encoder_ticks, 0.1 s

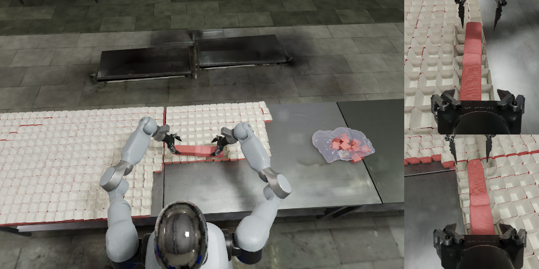R joints -12 57 -21 63 3 -22 -75, 598 -142 136, 10 56 -82, 99 -17 0, 91. L joints 5 -67 28 -48 -4 13 78, 619 47 136, -3 -57 -82, -100 6 -1, 90. Camera -86 -46 1451, 52 -3 -86, -5 -100 0
1906,2692,1814,2765,2082,1794,1200,91,2104,1286,2364,1507,2007,2196,2935,90

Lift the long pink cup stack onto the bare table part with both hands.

1963,2739,1756,2680,2074,1835,1187,90,2048,1213,2423,1644,1999,2127,2951,90
